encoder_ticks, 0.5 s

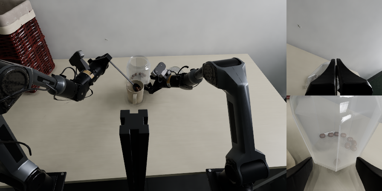R joints 12 137 -77 -66 -41 34, 489 -59 28, 51 72 -48, 82 -57 0, 79. L joints -23 104 -42 1 -54 -47, 441 121 217, 92 -38 -3, -24 -65 72, 3. Camera -154 -5 651, 66 -3 -75, -3 -100 2
2189,3609,1173,1302,1579,2439,79,1787,3227,1573,2064,1432,1514,3

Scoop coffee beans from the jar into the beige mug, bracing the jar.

2189,3609,1173,1302,1579,2439,80,1653,3215,1512,2040,1501,1942,0
